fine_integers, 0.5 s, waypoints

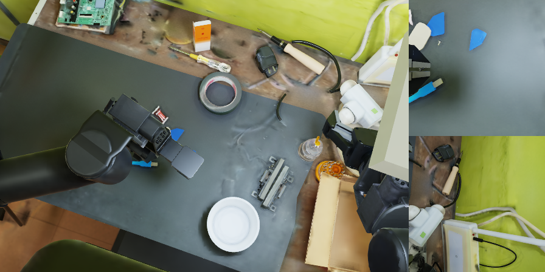R 463 -219 225, 80 13 -59, 15 -99 -1, 107. L 298 154 52, -1 0 -100, -97 25 1, 5. Camera 157 -23 873, 25 10 -96, 36 -93 0
46343,-21948,22476,-27253,-2039,-13883,10660,29779,15354,5238,19128,-24827,-77,476

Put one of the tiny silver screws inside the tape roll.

46343,-21948,22476,-27253,-2039,-13883,10660,46300,8090,5978,19175,-24876,30,0
